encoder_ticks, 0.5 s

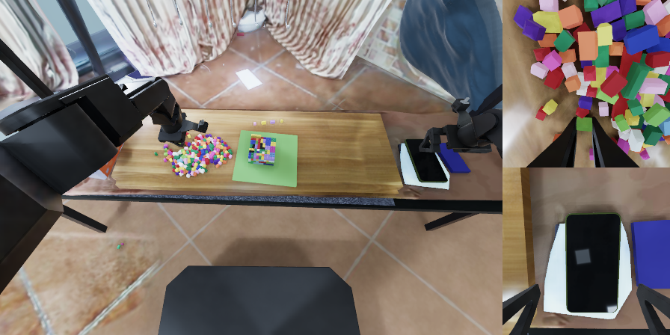R joints -34 40 13 -39 -36 22 61, 599 -529 67, 26 1 -97, -1 -100 -1, 100. L joints 56 -16 -64 24 -17 -63 -10, 653 261 13, 6 0 -100, -100 3 -6, 15. Torso joints 172. Base. Camera 217 25 612, 50 0 -87, 1 -100 0
1664,2498,2194,1601,1636,2303,2743,100,2688,1870,1317,2318,1855,1333,1937,15,172,0,0,2048

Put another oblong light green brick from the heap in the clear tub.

1664,2498,2194,1601,1636,2303,2743,100,2689,1852,1347,2369,1888,1294,1858,10,172,0,0,2048
